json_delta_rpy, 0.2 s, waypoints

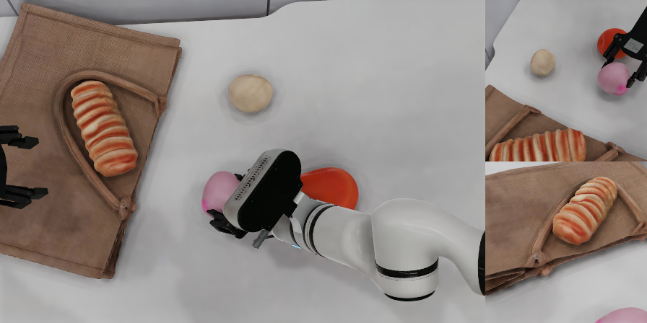R 386 19 58, 41 49 -77, 77 -63 1, 52. L 411 256 174, 12 -63 -77, -98 -19 0, 59. Camera 159 19 932, 30 -2 -95, -7 -100 0

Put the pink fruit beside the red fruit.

{"right": {"position": {"x": 8.7, "y": -17.1, "z": -15.0}, "rotation": {"roll": 0.1, "pitch": -0.1, "yaw": 0.0}, "grip": 0.20}, "left": {"position": {"x": 0.1, "y": 0.0, "z": -0.1}, "rotation": {"roll": 0.0, "pitch": 0.0, "yaw": 0.1}, "grip": 1.00}}
